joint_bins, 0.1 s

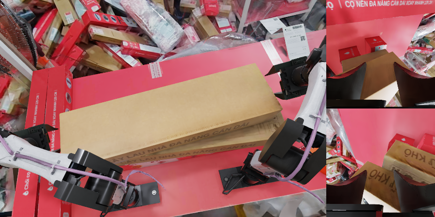R joints -42 77 74 -66 -19 47, 250 -337 210, 46 3 -89, -88 -8 -46, 63. L joints 62 80 76 -69 22 -37, 195 412 208, 47 6 -88, 88 9 47, 63. Camera -109 30 853, 47 2 -88, -16 -98 -10

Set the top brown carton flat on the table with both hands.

135 123 125 127 128 136 182 126 125 127 125 130 126 183
